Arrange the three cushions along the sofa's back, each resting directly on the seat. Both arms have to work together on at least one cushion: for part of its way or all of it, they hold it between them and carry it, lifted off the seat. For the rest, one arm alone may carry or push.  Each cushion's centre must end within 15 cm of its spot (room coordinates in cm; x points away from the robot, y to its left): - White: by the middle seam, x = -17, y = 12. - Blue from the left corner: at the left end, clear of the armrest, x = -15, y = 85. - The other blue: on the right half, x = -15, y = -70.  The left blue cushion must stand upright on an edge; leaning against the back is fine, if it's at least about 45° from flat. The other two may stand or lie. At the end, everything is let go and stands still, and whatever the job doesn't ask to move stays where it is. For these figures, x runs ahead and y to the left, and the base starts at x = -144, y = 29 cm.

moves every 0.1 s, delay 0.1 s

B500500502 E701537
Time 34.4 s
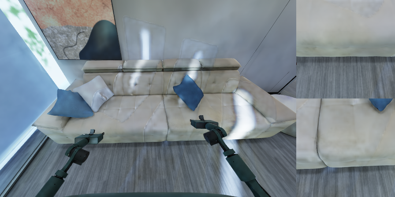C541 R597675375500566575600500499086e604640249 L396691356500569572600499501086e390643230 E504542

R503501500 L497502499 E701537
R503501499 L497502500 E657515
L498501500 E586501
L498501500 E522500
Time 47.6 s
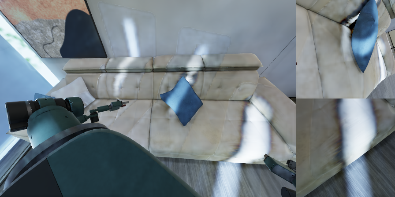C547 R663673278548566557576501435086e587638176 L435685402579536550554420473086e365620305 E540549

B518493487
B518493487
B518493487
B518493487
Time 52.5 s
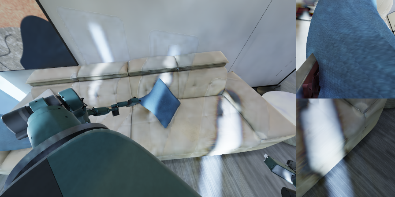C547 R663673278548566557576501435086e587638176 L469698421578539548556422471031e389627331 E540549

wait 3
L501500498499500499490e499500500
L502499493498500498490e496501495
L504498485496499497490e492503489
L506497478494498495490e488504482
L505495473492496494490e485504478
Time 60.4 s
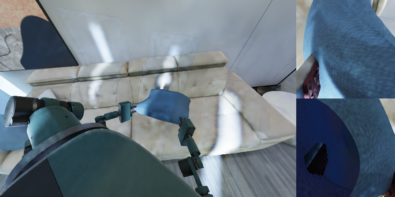C547 R543661341495533594484593467033e542630200 L468662371580533550516408535032e359616286 E540549

R500499500501500500468
hold
hold
hold
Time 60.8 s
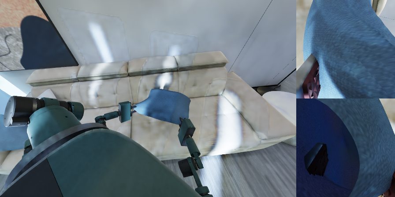C547 R543661341496532595484593467032e542630200 L468662371580533550516408535032e360617286 E540549

hold
R506500500 L506500500
R512500500 L512500500
R514500500 L514499500
R514501500 L514500500
R514500501 L514500500
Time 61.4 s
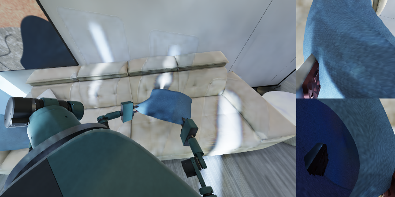C547 R547661341495532595484593467032e547631200 L473662371580533550516408535032e362619286 E540549

R515500500 L514499500
R515500500 L514499500
R511501500 L510500500
R510500500 L510500501
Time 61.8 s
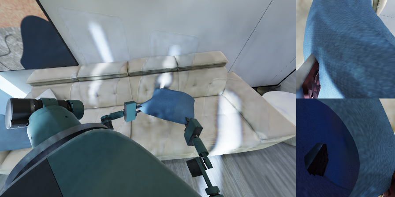C547 R553661342495532595484593467032e553633200 L478661371580533550517408535032e367623286 E540549

R513500500 L513500500
R515499500 L515500500
R515500500 L514500500
R515501500 L514499500
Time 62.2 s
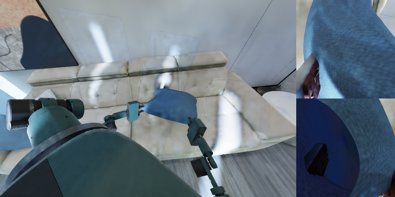C547 R558661342496532595485593467032e559634200 L484662371580533550516408535032e371627286 E540549

R515500500 L514499501
R514499500 L514500501
R510500500 L510500500
R511500500 L510500500
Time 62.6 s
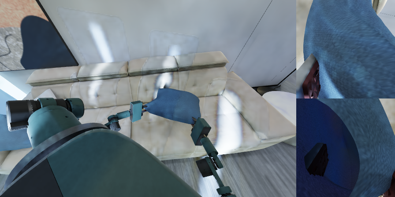C547 R564661341496532595485593467032e565634199 L489662371580533550517408535032e376630286 E540549

R514500500 L513500500
R514499500 L514499500
R514500500 L514499500
R515500500 L515500501
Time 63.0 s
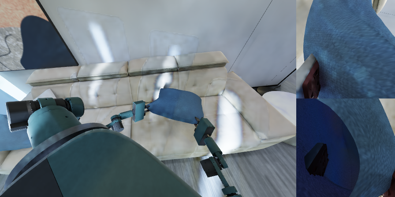C547 R569661341496532595485593467032e570634199 L495661371580533550516408535032e381633286 E540549

R515500500 L515500500
R514499500 L514499500
R511499500 L510499500
R511499501 L510500500
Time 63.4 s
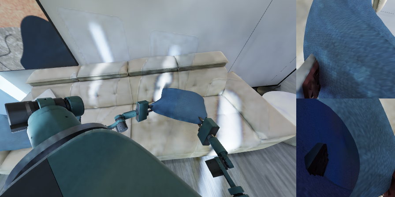C547 R575661341496532595485593467032e575634199 L500662371580533550517408535032e387635287 E540549

R513500500 L513500500
R514500500 L514500500
R515500500 L514500500
R515499500 L515499501
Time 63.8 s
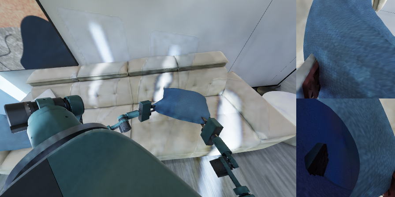C547 R580661341496532595485593467032e580633200 L506662371580533550516408535032e392637287 E540549

R515499500 L514499501
R515500500 L514500500
R511500500 L510500500
R510500500 L511499500
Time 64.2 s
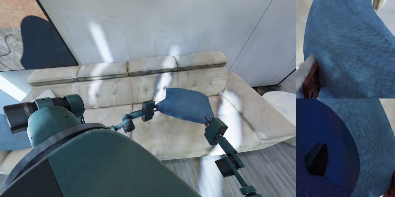C547 R586661341496532595486593467032e586632200 L511662371580533550517408535032e397639287 E540549

R513500500 L513500500
R515499500 L514500500
R515499500 L514499500
R515499501 L515499500
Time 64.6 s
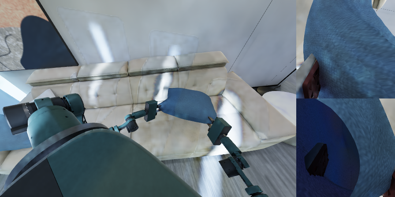C547 R591661341495532595486593467032e590630200 L516662371580533550516408535032e403640287 E540549

R514500500 L514499500
R515500500 L514499500
R511499500 L511500501
R511499500 L511500501
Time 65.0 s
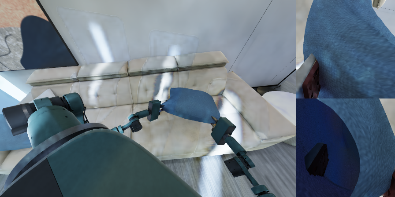C547 R596661342495532595486593467032e595628200 L522662371580533550516408535032e408641287 E540549

R513500500 L513500500
R514499500 L514499500
R514499500 L514499500
R515500501 L515499500
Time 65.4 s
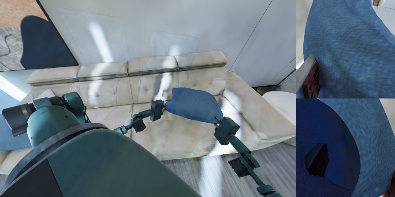C547 R602661341495532594486593467031e599626200 L527662371580533550516408535032e414642287 E540549

R515500500 L514499500
R514499500 L513499500
R510500500 L510500500
R509500500 L509500500
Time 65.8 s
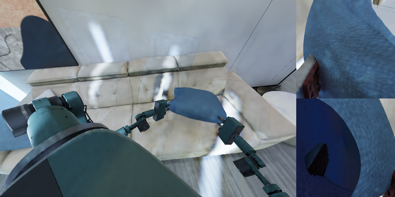C547 R607661342495532594486593467031e603624201 L533662371580533550516408535032e419642287 E540549

R510499500 L510500500
R510499500 L509499500
R509499500 L508499500
R508499500 L508500500
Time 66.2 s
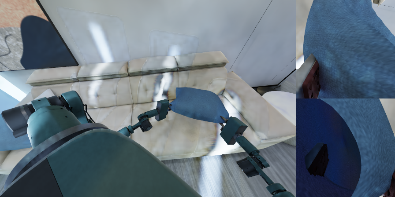C547 R611661342495532594486593467031e606622202 L536662371580533550516408535032e423642287 E540549

R507500500 L507500500
R506499500 L506499500
R505499500 L505499500
R505500500 L505500500
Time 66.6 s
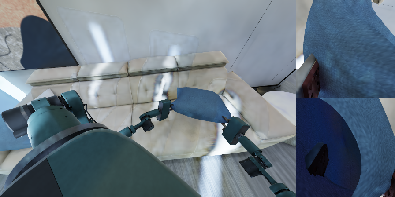C547 R613661342495532594486593467031e608621202 L539662371580533550516408535032e426642287 E540549

R505500500 L505500500
R504499501 L504500500
R504499501 L504500500
R504499500 L504500500
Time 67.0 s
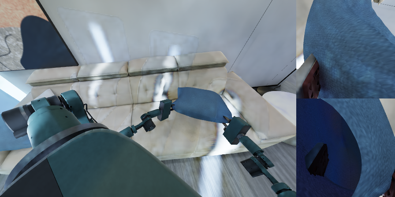C547 R615662342495532594486593467031e609620202 L541662371580533550517408535032e428642287 E540549

R505499500 L504500500
R504499500 L504500500
R504500500 L504499500
R504500500 L504500500
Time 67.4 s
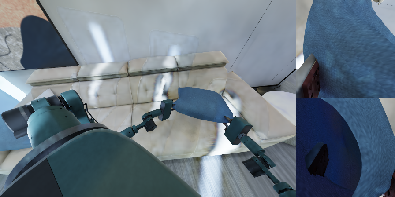C547 R617661342495532594486593467031e609619203 L543662371580533550516408535032e429641286 E540549

R504499500 L504500500
R504499500 L504499500
R504499500 L504499500
R502499500 L502500499
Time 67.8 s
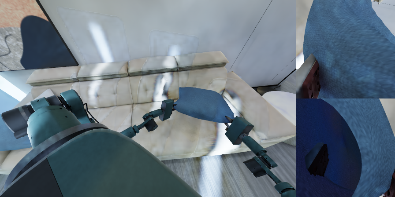C547 R619662342495532594486593467031e610619203 L544662371580533550517408535032e431641286 E540549

hold
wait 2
R501500501500500501540
R500500500500500501540
R500500500500500499540
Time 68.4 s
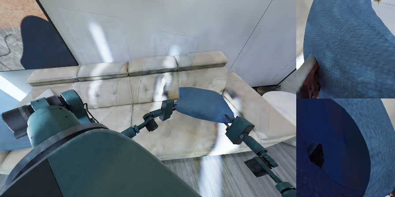C547 R619661342495532595484593468048e611618203 L544662371580533550517408534032e431641286 E540549

R500501500500500499528
R500501500500500500510
hold
hold
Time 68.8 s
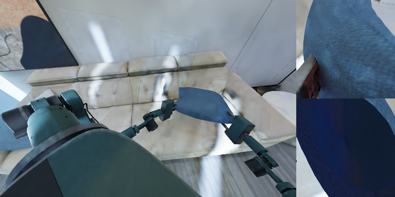C547 R619660342495532595485593468085e611618203 L544662371580534550518408534032e431641286 E540549

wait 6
R498497498501497497500e504499497
R491489491506491491500e508500488
R482480480511483483500e513503476
R473474468515478478500e516503467
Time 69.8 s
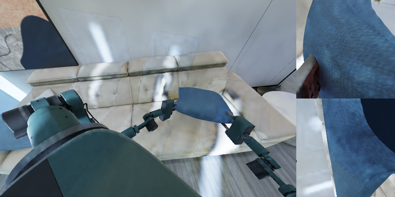C547 R615657340488526596498596473085e613618200 L544662371580534550517408534032e431641286 E540549

R465474456518475474500e518502462
R460476448519474475500e517499461
R461481445518475478500e514498464
R468487452514480483500e510498471
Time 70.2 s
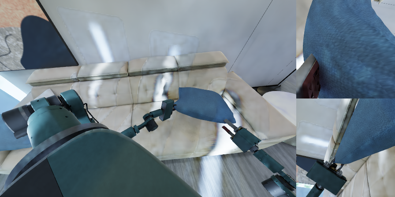C547 R600645321459509591537592507085e620619185 L544662371580533550517408534032e431641286 E540549

R480493468508488490500e506498481
R493498488503496497500e503499492
R500500498
hold
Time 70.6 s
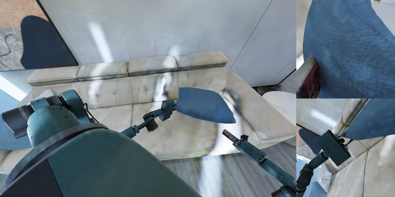C547 R593643310447506585547585523085e622618178 L544662371580533550517408534032e431641286 E540549

hold
hold
R492494493504495496500e503498498
R477483474511484488500e510491495
R467478458516476483500e515487492
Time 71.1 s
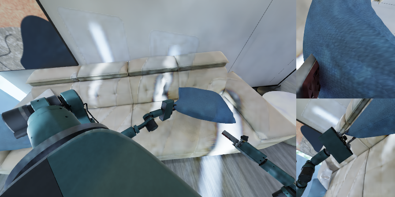C547 R590640306442504581549582531085e623617177 L544662371580533550517408534032e431641286 E540549

R476485463513481486500e512489494
R491495484505492494500e505495497
R499499497
hold
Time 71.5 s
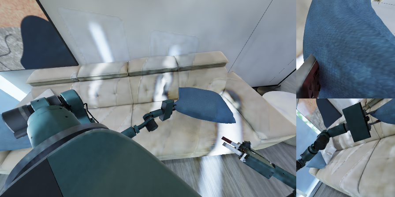C547 R582636295427504568552568552085e627614175 L544662371580533550517408534032e431641287 E540549

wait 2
L500503506502500502490e503500503
L499512520507499507490e510499509
L499520537513499514490e519497516
L498526550517500519490e527494523
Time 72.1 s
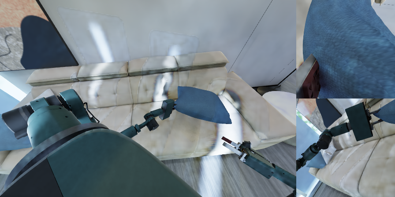C547 R582636295427504568552568552085e627614175 L544666377577536553525407527032e434641289 E540549

L497528555518501521490e531491526
L497527553517502521490e532488526
L498524545515503520490e530487525
L500519535511503517490e527487522
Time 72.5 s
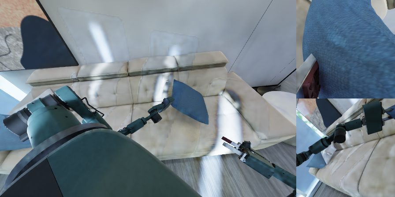C547 R582636295427504568552568552085e627614175 L542679399565544562554416502032e446637299 E540549

L502514524508503513490e522488518
L503507513504502508490e513492510
L502502505501501503490e505497504
hold
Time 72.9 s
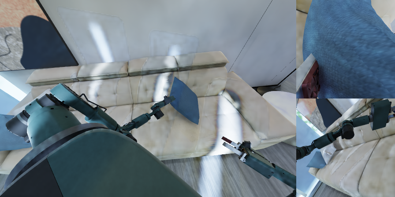C547 R582636295426504568552568552085e627614175 L542684408560548564567426492032e454633305 E540549

hold
hold
hold
L498505502e502499501
L493517508500501501490e505496506
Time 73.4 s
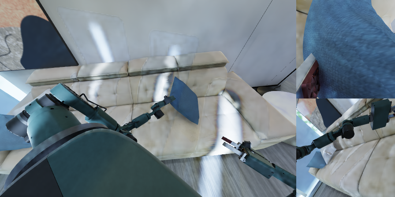C547 R582636295426504568552568552085e627614175 L542684408560548564567427492032e455632306 E540549

L488528512e508493511
L487530512e510491513
L489526509500499499490e509491512
L493516505e506494508
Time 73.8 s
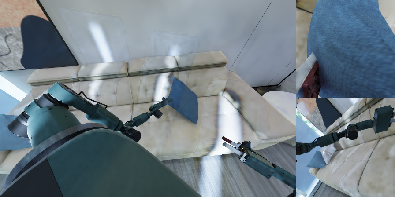C547 R582636295427504568552568552085e627614175 L538694412561548563567426492031e458630309 E540549

L497506501e502498503
hold
hold
L499502499
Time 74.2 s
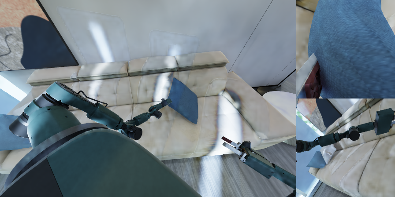C547 R582636295427504568552568552085e627614175 L538697412561547563566426491030e459628311 E540549

L499502499
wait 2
L500500500500500500540
L500501500500500500540
L500501500500500500540
L500499500500500500530
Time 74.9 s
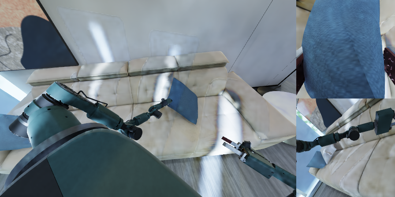C547 R582636295427504568552568552085e627614175 L538697412561547563566426491065e459628311 E540549

L500501499500500500512
L500501500
hold
hold
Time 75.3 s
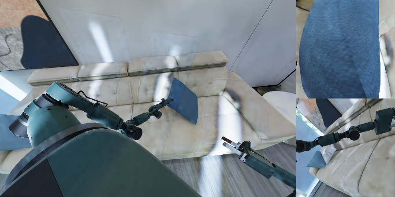C547 R582636295427504568552568552085e627614175 L538697412562547563566425491085e459628311 E540549

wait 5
L499500500e501500498
L495499498500499501500e498503493
L489497496500498502500e495506486
L484495494e489510481
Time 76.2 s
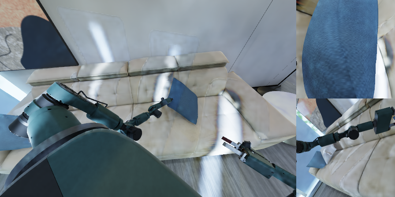C547 R582636295427504568552568552085e627614175 L536695413560547565567426491085e458629309 E540549

L483494489501499502500e486512477
L482490485e485512473
L482489480e483511471
L483486477e483510470
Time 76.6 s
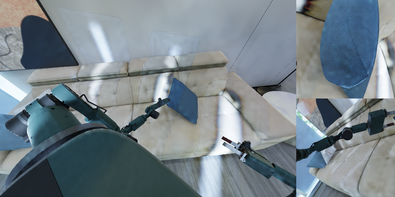C547 R582636295426504568552568552085e627614175 L528691409558547567568428491085e452634299 E540549

L484485475499501499500e483508471
L487485476498502499500e485505474
L490486478498502499500e488504478
L493489482499502498500e490502482
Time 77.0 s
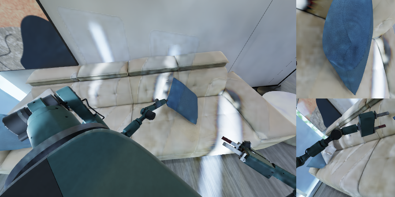C547 R582636295426504568552568552085e627614175 L522683400559547565567427492085e446637288 E540549

L496494488e493501489
L499498495e497501496
L500500498
hold
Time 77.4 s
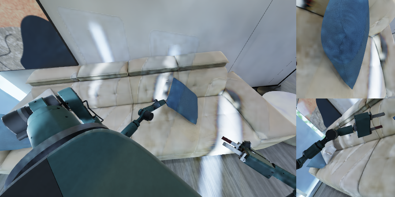C547 R582636295426504568552568552085e627614175 L520681396561547564566426491085e443637284 E540549

hold
hold
hold
hold
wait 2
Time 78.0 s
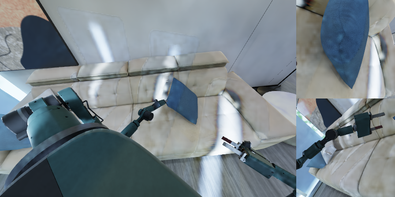C547 R582636295426504568552568552085e627614175 L520681396561547564566426491085e442638284 E540549

L492506501500500503500e496502501
L468522503499500511500e481506504
L436538507498498520500e463510509
L405545513498496528500e447511512
L386538517501493533500e439508515
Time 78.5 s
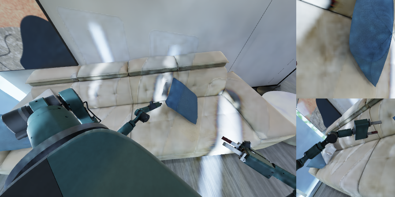C547 R582635295426504568552568552085e627614175 L502692397549560563580441494085e432640287 E540549

L377522521504491534500e435503516
L379504524507490533500e436497517
L397488524510490527500e446493516
L423481519510493520500e458492512
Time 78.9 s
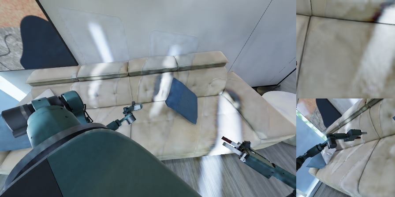C547 R582635295426504568552568552085e627614175 L451699407507569572599484506085e407641293 E540549

L456485511506496512500e475494508
L484493504502499505500e490497504
L498498501
hold
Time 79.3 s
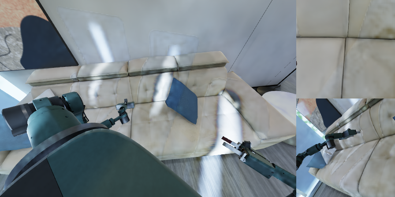C547 R582635295426504568552568552085e627614175 L434694412492563578599500510085e396639297 E540549

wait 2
B497504500
B494507500
B491511499
B488513499
B487514500
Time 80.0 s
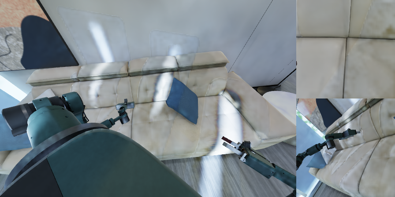C547 R582635295426504568552568552085e627614175 L434694412492563578599500510085e397639297 E540549

B487514500
B487514500
B487514500
B487514499
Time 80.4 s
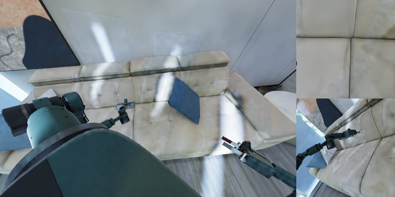C547 R582635295426504568552568552085e627614175 L434694412492563578599500510085e397639297 E540549

B487514499
B487514500
B487514500
B487514500
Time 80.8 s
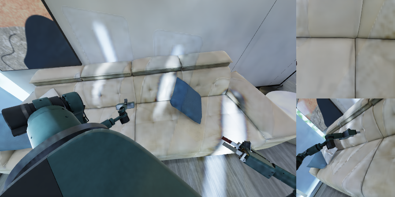C547 R582635295426504568552568552085e627614175 L434694412492563578599500510085e397639297 E540549

B487514500
B487514500
B487514499
B487514499
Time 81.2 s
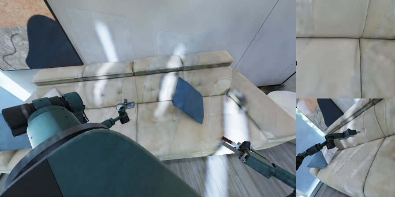C547 R582635295426504568552568552085e627614175 L434694412492563578599500510085e397639297 E540549

B487514500
B487514500
B487514500
B487514500
